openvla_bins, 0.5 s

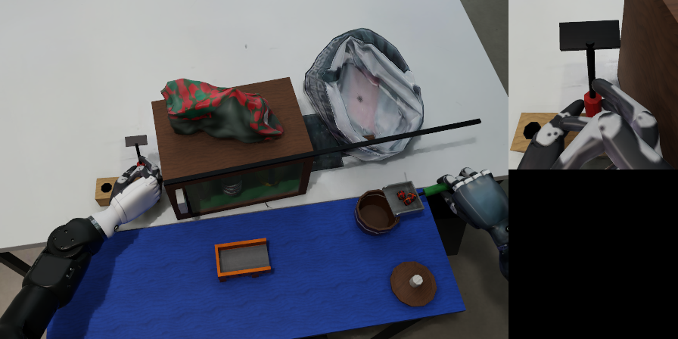R 378 34 958, -71 -2 70, -38 -82 -42, 15, tips -74 91 150, -80 131 160, -83 101 130, -110 121 131, -97 103 84. L -234 -5 978, -14 -44 89, 99 -6 13, 16, tips 65 101 153, 69 141 158, 74 111 130, 101 133 132, 88 112 84. Camera 957, 0 -46 -89

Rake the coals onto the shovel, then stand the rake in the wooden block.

127 126 124 131 136 123 0 128 128 128 128 128 128 128 128 128 128 128 128 128 128 128 127 128 127 141 127 123 0 128 128 128 128 128 128 128 128 128 128 128 128 128 128 128
